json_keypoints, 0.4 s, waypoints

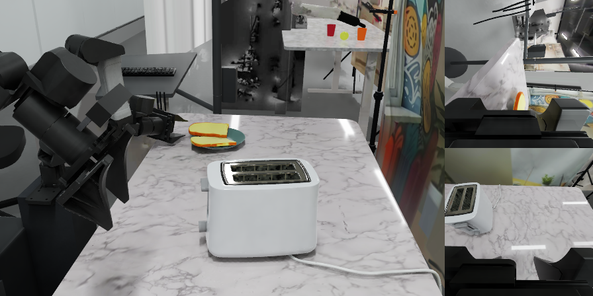R 333 -219 211, 71 0 -70, -1 -100 -1, 74. L 287 580 41, 39 88 -27, 18 22 96, 47. Camera 557 -775 561, -9 91 -40, 99 10 0
{"right": {"points": [247.8, -219.5, 295.8, 333.4, -172.3, 211.8, 332.9, -266.3, 211.1]}, "left": {"points": [239.7, 474.5, 73.7, 292.6, 587.3, 73.4, 280.9, 572.8, 9.3]}}

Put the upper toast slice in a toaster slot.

{"right": {"points": [247.8, -219.5, 295.7, 333.4, -172.3, 211.7, 332.9, -266.3, 211.0]}, "left": {"points": [241.0, 472.8, 67.8, 293.1, 585.9, 66.1, 281.6, 570.7, 2.3]}}
